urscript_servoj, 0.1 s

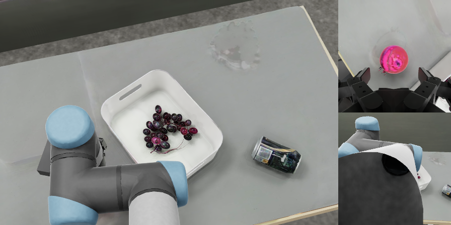R joints -205 -116 145 -119 -90 -74, 291 15 129, 0 0 -100, 76 -66 0, 85. Camera -56 24 1050, 40 -23 -89, -50 -87 0
servoj([-3.5722, -2.0199, 2.5224, -2.0713, -1.5697, -1.2866])
rq_move(1)

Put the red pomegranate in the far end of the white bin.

servoj([-3.5720, -1.9728, 2.5625, -2.1568, -1.5699, -1.2863])
